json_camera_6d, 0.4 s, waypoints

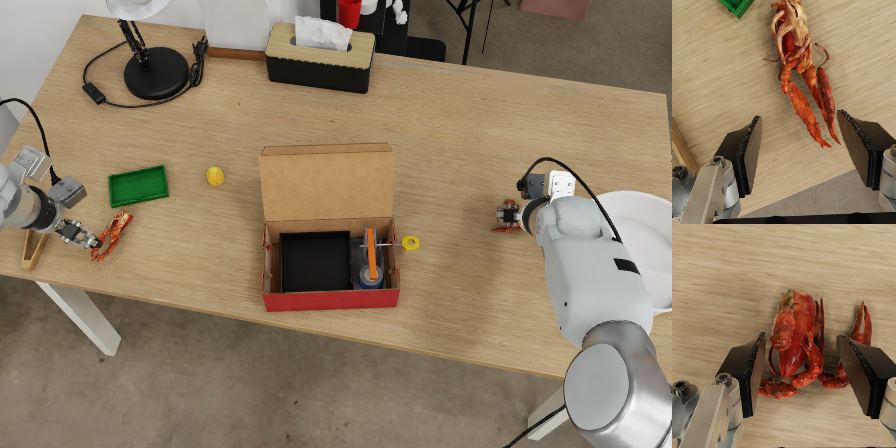R 350 -20 1180, 3 -6 100, 100 4 -3, 49. L -461 26 1112, 12 29 95, 86 45 -25, 49. Camera 1049, 0 -48 -88
{"right": {"position": [0.350, -0.020, 1.180], "rotation": [0.040, -0.998, -0.056, 0.999, 0.041, -0.026], "gripper": 0.049}, "left": {"position": [-0.461, 0.026, 1.112], "rotation": [0.503, -0.844, 0.189, 0.856, 0.454, -0.248], "gripper": 0.049}}

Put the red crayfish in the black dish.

{"right": {"position": [0.350, -0.021, 1.190], "rotation": [0.046, -0.997, -0.057, 0.998, 0.048, -0.030], "gripper": 0.009}, "left": {"position": [-0.461, 0.026, 1.112], "rotation": [0.504, -0.843, 0.188, 0.855, 0.455, -0.249], "gripper": 0.050}}
